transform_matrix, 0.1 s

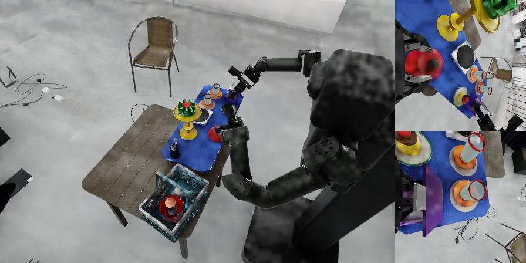R 501 -456 158, 50 7 -86, -6 -99 -12, 12. L 451 -103 220, 54 -49 -69, -67 -74 0, 55. Camera 228 750 1192, 26 -60 -75, -92 -39 0
right matrix: 0.862 -0.065 0.504 0.501 -0.116 -0.991 0.071 -0.456 0.494 -0.119 -0.861 0.158; gripper: 0.012
left matrix: 0.511 -0.671 0.538 0.451 -0.463 -0.742 -0.486 -0.103 0.725 -0.001 -0.689 0.220; gripper: 0.055

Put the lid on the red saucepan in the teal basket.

right matrix: 0.862 -0.065 0.504 0.502 -0.116 -0.991 0.071 -0.454 0.494 -0.119 -0.861 0.159; gripper: 0.000
left matrix: 0.507 -0.677 0.534 0.457 -0.467 -0.736 -0.490 -0.111 0.725 -0.001 -0.689 0.211
